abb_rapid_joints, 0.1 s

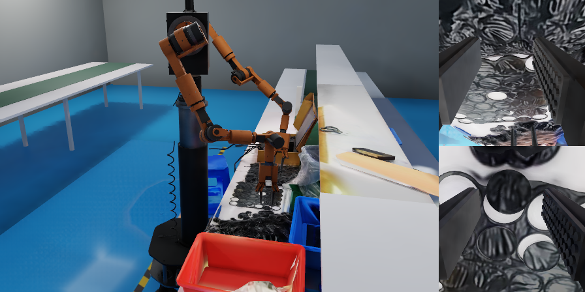R joints 117 -77 -118 -61 24 82 109, 357 -282 38, -1 1 -100, -100 4 1, 44. L joints -127 -108 128 -14 -50 54 -78, 451 41 77, -19 -46 -87, 92 -39 1, 37. Torso joints 192. Base. Camera 132 -1903 909, 0 94 -34, 100 0 0
T_ROB_R: MoveAbsJ [117.2,-76.9,-117.8,-60.9,23.7,81.8,109.4], vmax, fine, tool0;
T_ROB_R: g_MoveTo 44.3;
T_ROB_L: MoveAbsJ [-127.2,-108.2,128.5,-13.7,-50.0,54.1,-78.1], vmax, fine, tool0;
T_ROB_L: g_MoveTo 37.1;
Set_torso [191.9];
Set_base [0.0,0.0,0.0];

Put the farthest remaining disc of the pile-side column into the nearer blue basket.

T_ROB_R: MoveAbsJ [117.2,-77.0,-117.8,-60.5,23.7,81.4,109.4], vmax, fine, tool0;
T_ROB_R: g_MoveTo 44.6;
T_ROB_L: g_MoveTo 38.1;
Set_base [-0.1,0.0,0.0];
